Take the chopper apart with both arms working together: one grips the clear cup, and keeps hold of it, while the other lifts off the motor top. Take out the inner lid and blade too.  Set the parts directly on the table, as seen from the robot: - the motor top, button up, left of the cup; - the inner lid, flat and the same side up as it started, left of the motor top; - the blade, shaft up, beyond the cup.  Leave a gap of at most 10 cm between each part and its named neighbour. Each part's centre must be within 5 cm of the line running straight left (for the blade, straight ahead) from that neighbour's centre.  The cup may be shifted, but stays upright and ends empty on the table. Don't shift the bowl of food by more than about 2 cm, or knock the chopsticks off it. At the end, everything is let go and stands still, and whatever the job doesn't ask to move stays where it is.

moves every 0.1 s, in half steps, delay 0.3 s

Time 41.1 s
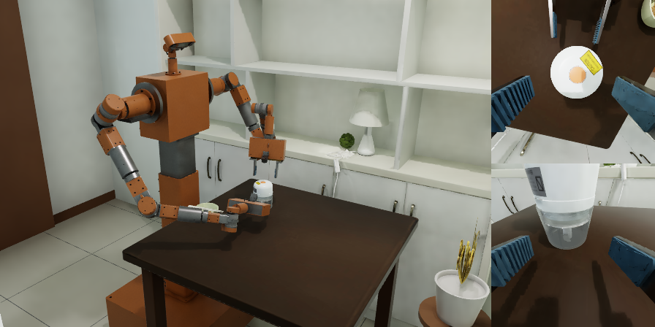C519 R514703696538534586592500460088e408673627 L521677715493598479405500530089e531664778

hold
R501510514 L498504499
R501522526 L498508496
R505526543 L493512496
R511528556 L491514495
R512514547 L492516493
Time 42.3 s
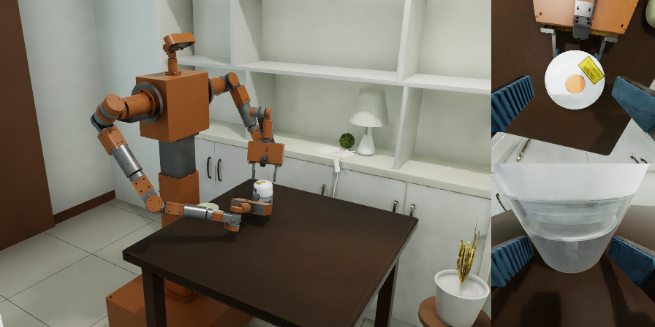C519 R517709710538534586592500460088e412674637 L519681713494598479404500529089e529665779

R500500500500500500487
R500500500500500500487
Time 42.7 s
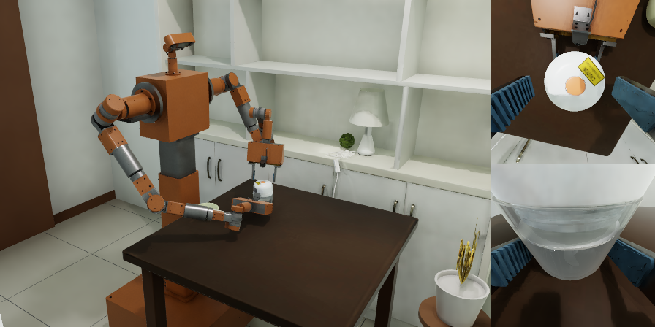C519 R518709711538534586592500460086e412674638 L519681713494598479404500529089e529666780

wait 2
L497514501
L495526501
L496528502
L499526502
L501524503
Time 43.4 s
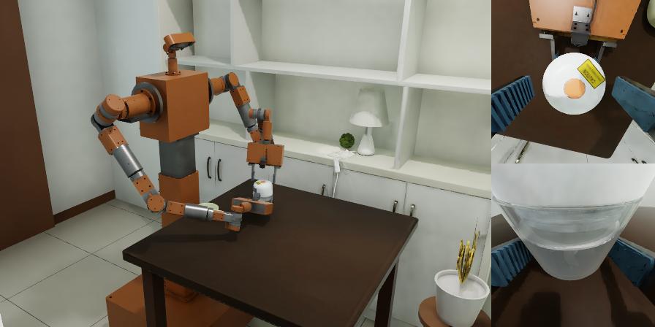C519 R518709711538534586592500460086e412674638 L518683713493597479404500529089e528666781

L502524501
L500514500500500500485
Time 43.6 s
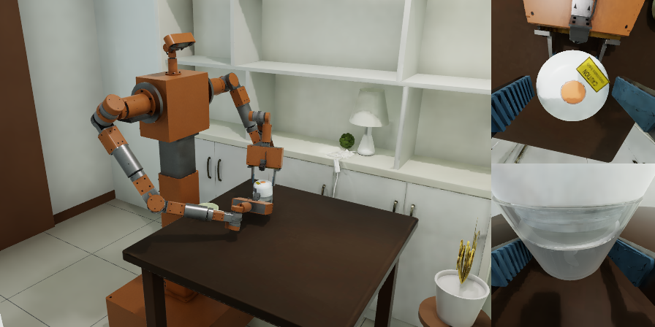C519 R518709711538534586592500460086e412674638 L518686713493597479404500529089e527668783

L499504502500500500485
L500500500500500500488
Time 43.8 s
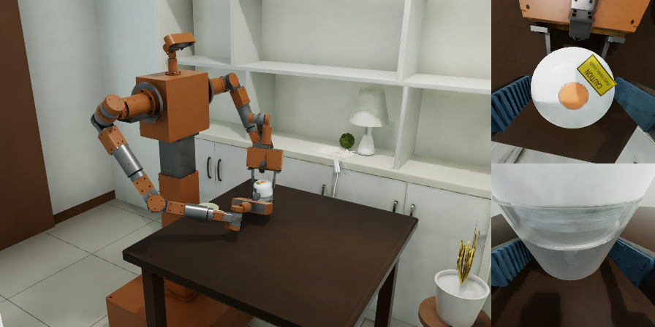C519 R518709711538534586592500460086e412674638 L518688713493597479404500529089e527668784

L500500500500500500488
L500500500500500500488
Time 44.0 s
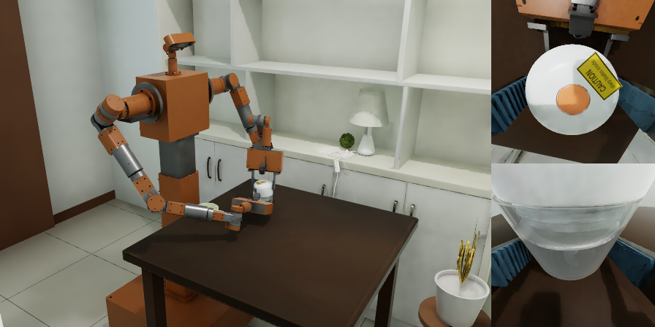C519 R518709711538534586592500460086e412674638 L518689713493597479404500529087e527669785

hold
hold
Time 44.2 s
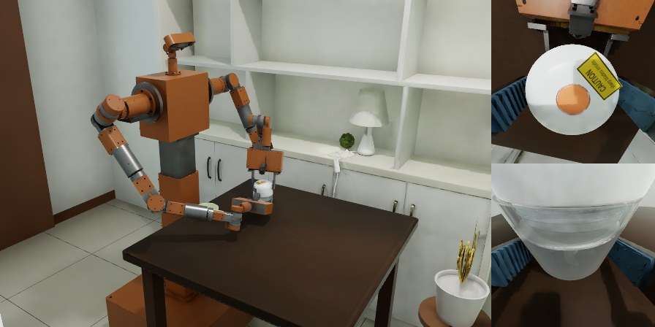C519 R518709711538534586592500460086e412674638 L518689713493597479404500529087e527669785

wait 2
L500486500
L500472500
L505460503
L509450508
L532464533
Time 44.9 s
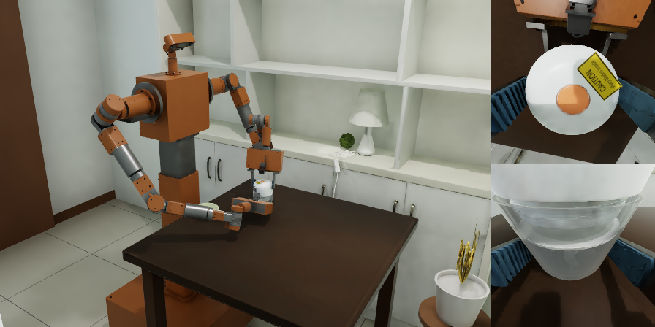C519 R518708712538534586592500460086e412674638 L518688714493598479405500530087e527668784

L554480558
L567496575
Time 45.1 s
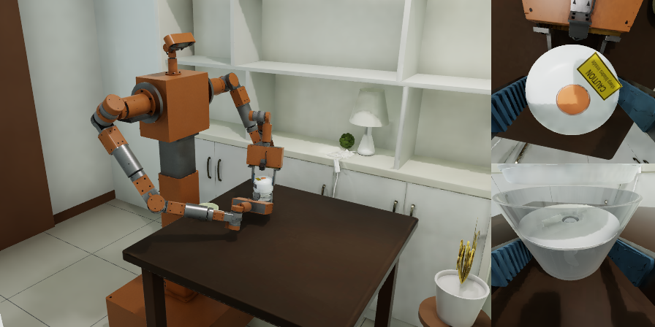C519 R518708712537534586592500460086e412674638 L519684714493598480405500530087e528667782

L572506582
L552540561
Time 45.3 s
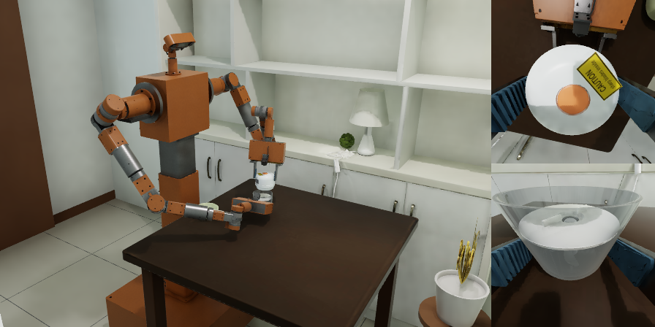C519 R518708712537534586592500460086e412674638 L523680719493597479405500530087e531665784

L533570538
L513586522
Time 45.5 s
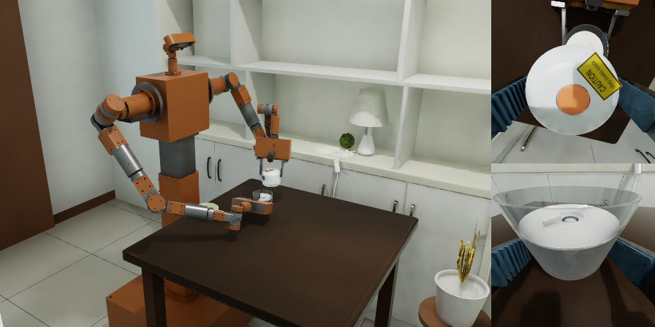C519 R518708712537534586592500460086e412674638 L530680727493597479405500530087e534665793

L501592510
L497566505
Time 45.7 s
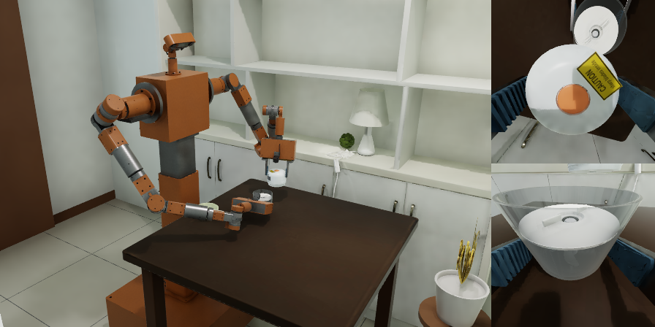C519 R518708712537534586592500460086e412674638 L535685732494597478404501530087e534666802

L497540505
L500526500
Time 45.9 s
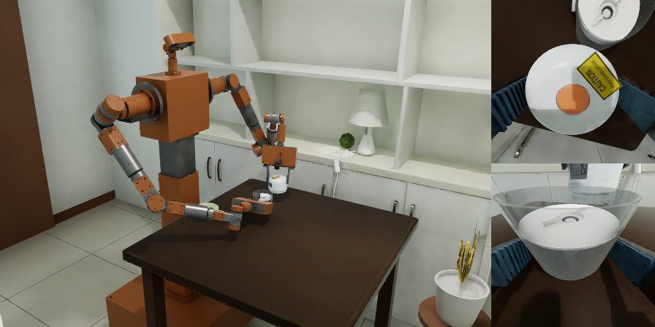C519 R518708712537534586592500460086e412674638 L537697733494597478404501529087e530669810

L499520502
L499510502
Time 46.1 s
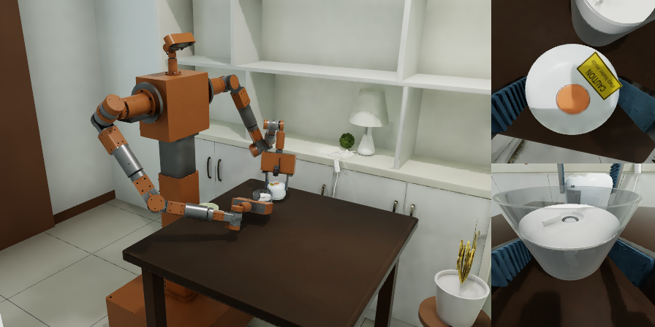C519 R518708712537534586592500460086e412674638 L536701734494597479404500529087e528671812

hold
hold
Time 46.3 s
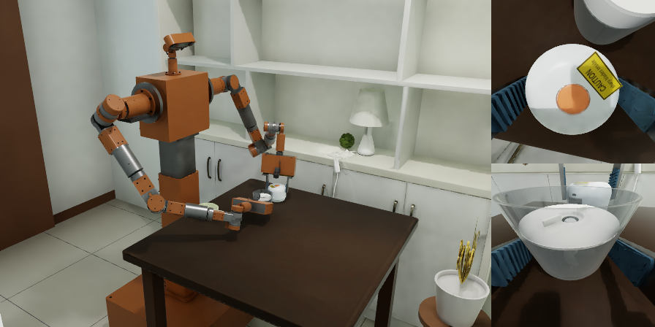C519 R518708712537534586592500460086e412674638 L536704734493597479404500529087e527671813

hold
L500500500500500500514
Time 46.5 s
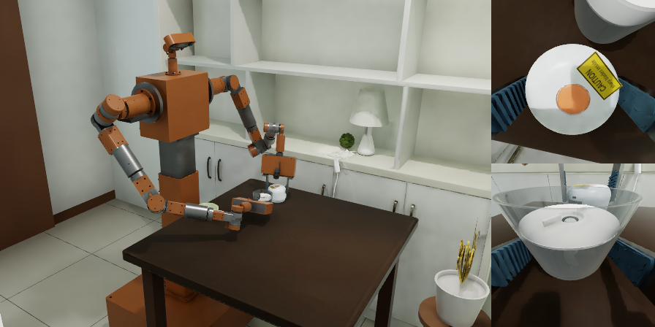C519 R518708712537534586592500460086e412674638 L536704734493597479404500529087e527671814

hold
hold
hold
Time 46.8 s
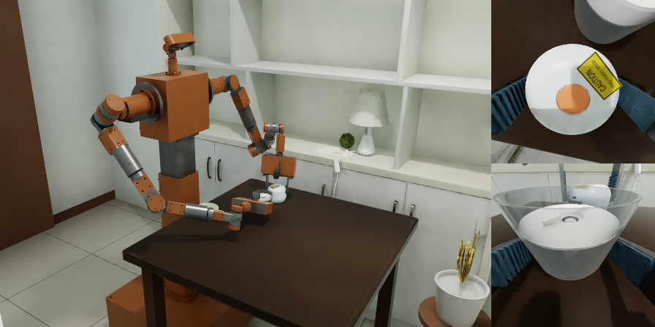C519 R518708712537534586592500460086e412674638 L536704734493597479404500529087e527671814

hold
hold
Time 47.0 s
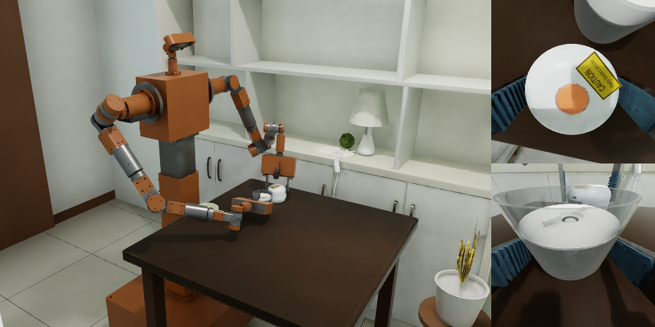C519 R518708712537534586592500460086e412674638 L536704734493597479404500529089e527671814

L500486500
L500472500
L501456498501504498500
L500444496501508498500
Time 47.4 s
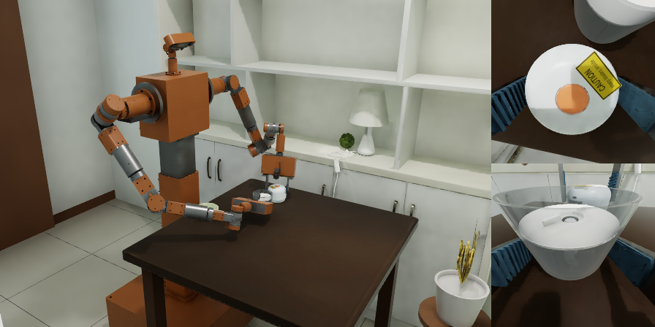C519 R518708712537534586592500460086e412674638 L536703734493598479405500530089e527671813

L486454473504532493460
L471468455509556489460
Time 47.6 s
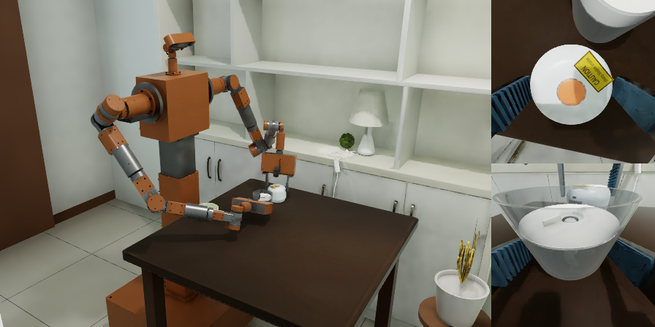C519 R518708712537534586592500460086e412674638 L536699735494598480405500531089e530670811

L464482446511564490460
L461494440511564490460
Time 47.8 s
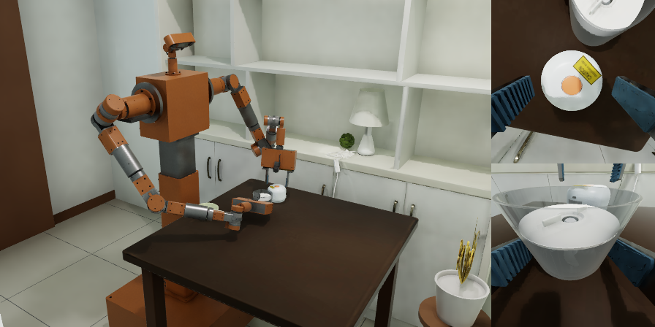C519 R518708712537534586592500460086e412674638 L536695734493598481407501537083e532668808

L460502442512564488465
L460506442510564487477
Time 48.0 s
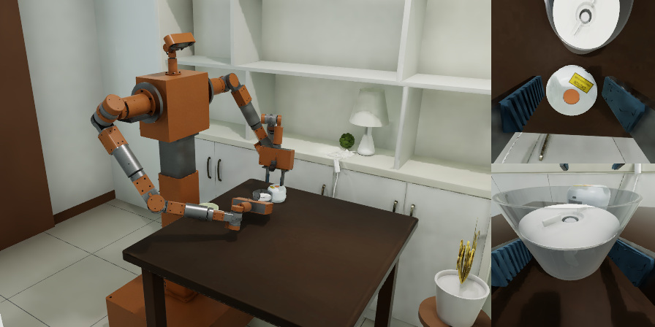C519 R518708712537534586592500460086e412674638 L532692729493599487418502557060e536664800

L476520462507544492489
L490532482505526496500e468520479
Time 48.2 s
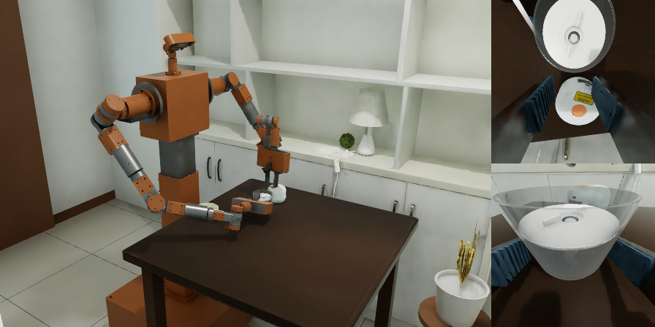C519 R518708712537534586592500460086e412674638 L528692722495600493435502576035e539661791

L496534495504512498500e457536493
L491530499
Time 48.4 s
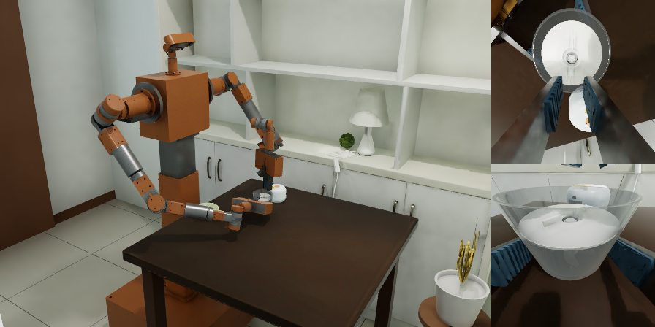C519 R518708712537534586592500460086e412674638 L524693717497600497453501588021e539659783

L497516501
L500504500e490508501
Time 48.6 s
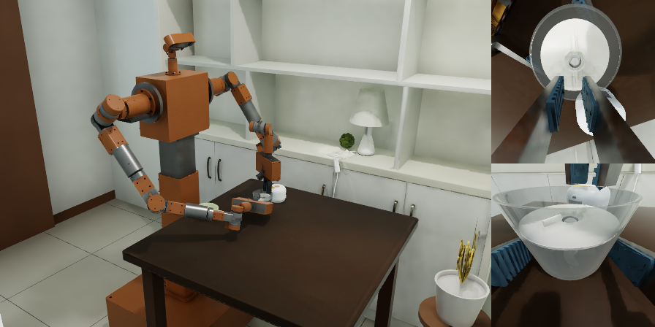C519 R518708712537534586592500460086e412674638 L524697715499600499461501592019e536660782

Le491506499
hold
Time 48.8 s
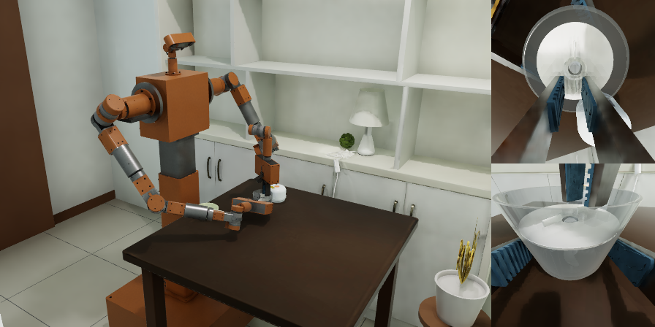C519 R518708712537534586592500460086e412674638 L523699715499600499461500592019e534663782

hold
hold
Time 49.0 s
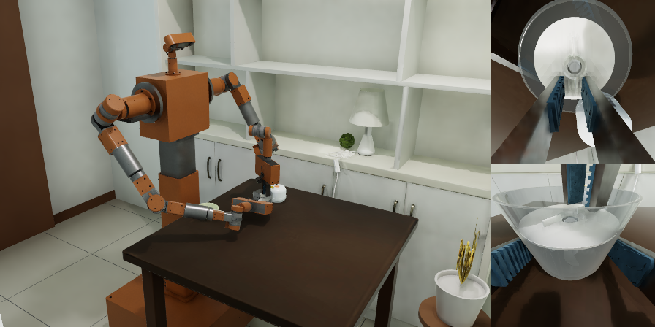C519 R518708712537534586592500460086e412674638 L523700715499600499461500592019e533663782

L499502502500498500500
L498506503500494500500
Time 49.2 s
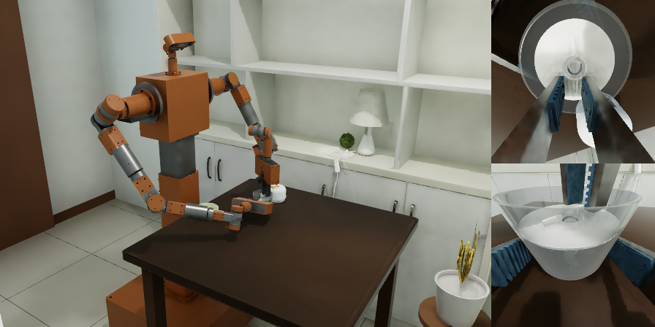C519 R518708712537534586592500460086e412674638 L523700715499600499461500592019e533663782

L498506503e473520498
L499506502e470522496
L494508499
L498508499
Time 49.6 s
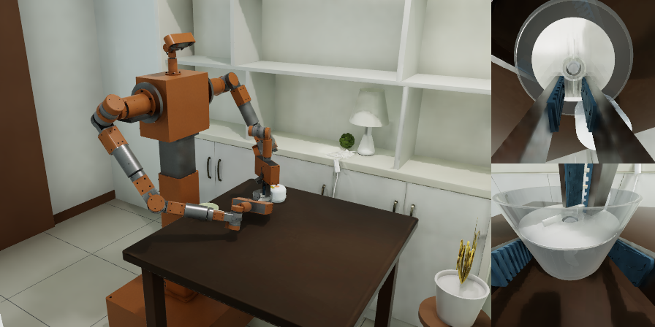C519 R518708712537534586592500460086e412674638 L523701716499600499459500591019e531665782

L500506500
L500506500e478514498
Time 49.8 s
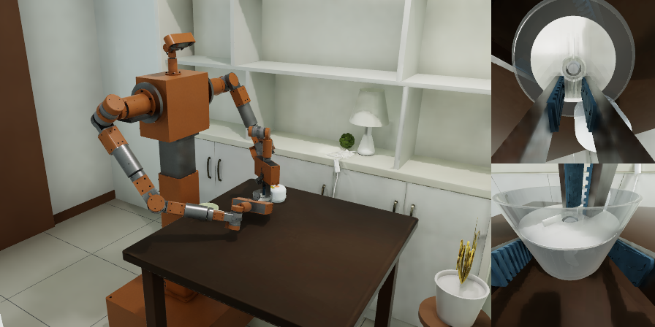C519 R518708712537534586592500460086e412674638 L523701716499600499459500591019e529666782

L500500500
L500500500
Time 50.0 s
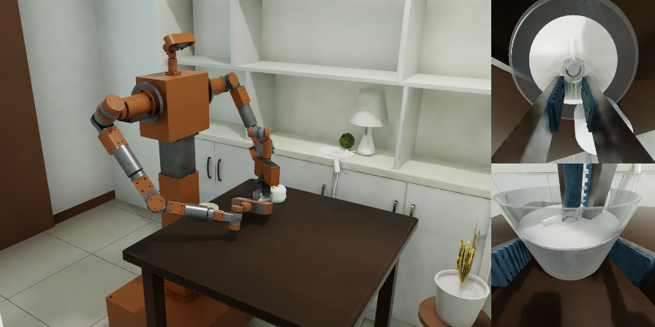C519 R518708712538534586592501460086e412674638 L523702716499600499459500591019e528667782

L503500502
L499496502
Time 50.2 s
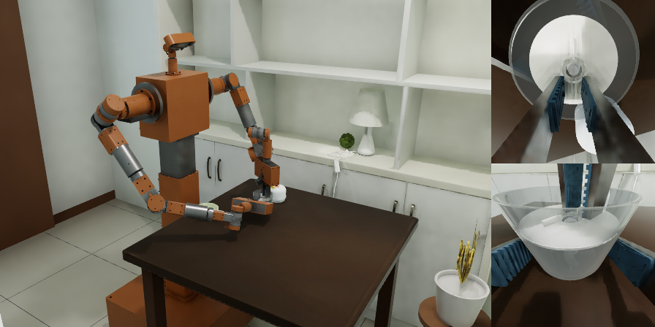C519 R518708712538534586592501460086e412674638 L523702715499600499459501591018e527668781

hold
hold
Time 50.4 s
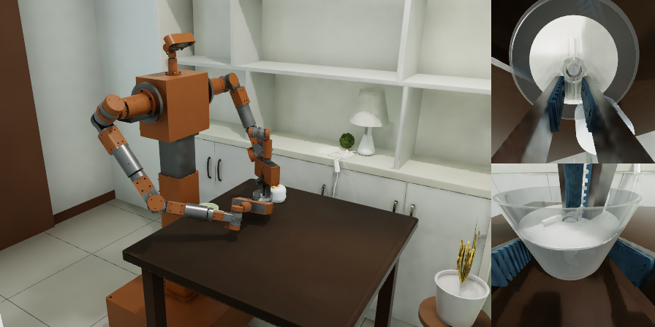C519 R518709711538534586592501460086e412674638 L523702715499600499459501591018e526668781

hold
L500500500501500498489
L500500500501500498489
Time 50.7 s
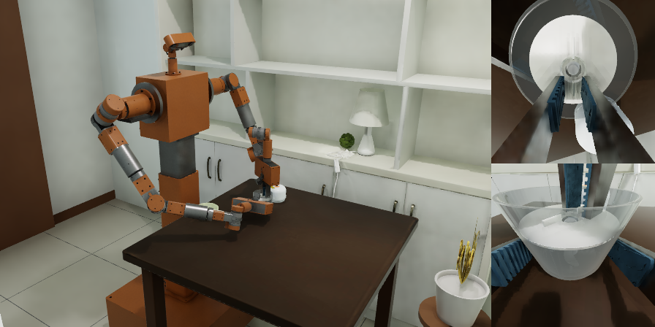C519 R518709712538534586592500460086e412674638 L523701715499600499459500591018e526668781

L500500500500500500490
L500500500500500500494
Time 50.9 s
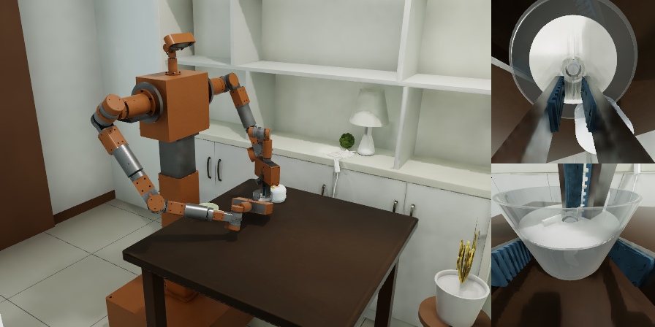C519 R518709712538534586592500460086e412674638 L523701716499600499459500591011e526668781

hold
hold
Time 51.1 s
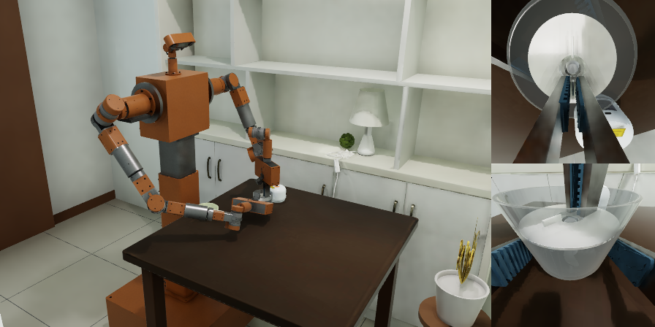C519 R518709712538534586592500460086e412674638 L523701716499600499459500591004e526668781

hold
L500488500
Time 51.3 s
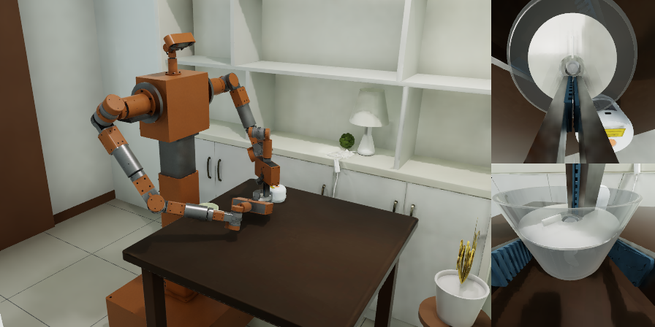C519 R518709712538534586592500460086e412674638 L523701716499600499459500591001e526668781

L500476500
L501470498e489500479
L501466498e485500477
L497466498
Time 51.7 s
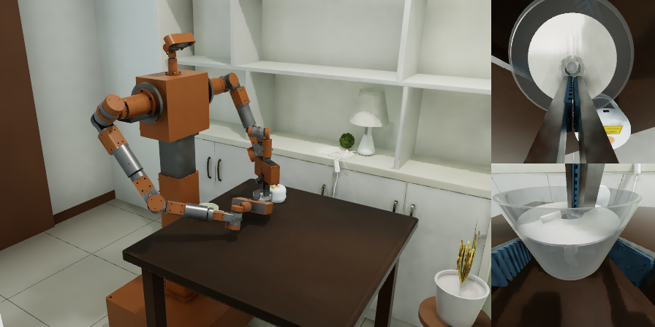C519 R518708712538534586592500460086e412674639 L523700716499600500459500591001e526668780

L499466497
L499480497
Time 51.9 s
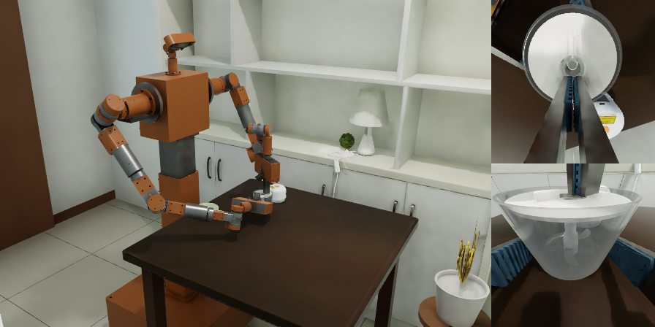C519 R518708712538534586592500460086e412674639 L523696716499600500459500591001e525667777

L501496498
hold
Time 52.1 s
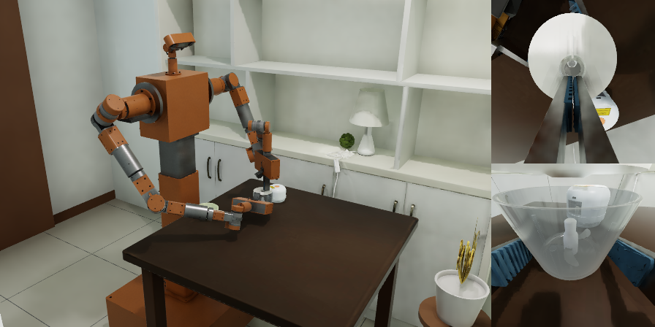C519 R518708712538534586592500460086e412674639 L523693716500600500459500591001e525667776

hold
L511498513
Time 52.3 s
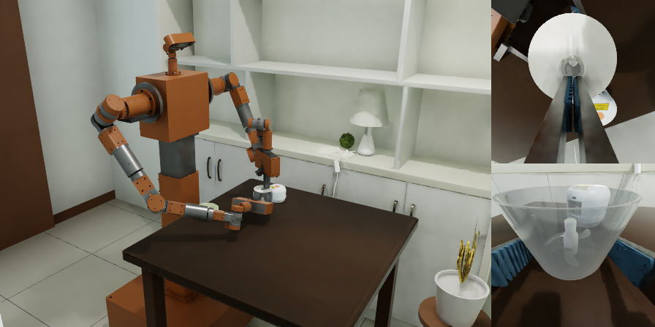C519 R518708712538534586592500460086e412674639 L523691716500600500459500591001e525666775

L521498527
L541500548
L558500567
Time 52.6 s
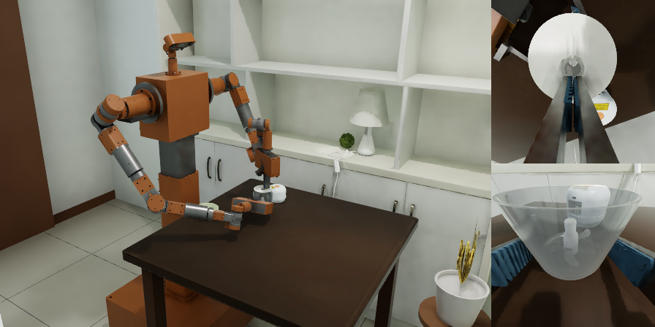C519 R518708712538534586592500460086e412674639 L524691716500600499459500591002e525666775

L572498582
L580498592
